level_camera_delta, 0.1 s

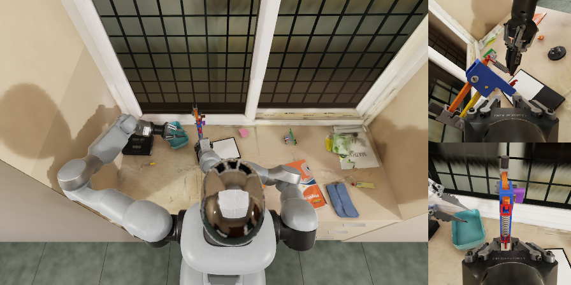R -88 1092 655, -18 61 77, 98 1 22, 16. L -174 1069 680, 85 50 15, -23 61 -76, 22. Camera 1309, -2 86 50, 100 2 0

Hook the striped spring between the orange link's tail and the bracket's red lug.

R503516497497500499484 L500500500500500500501
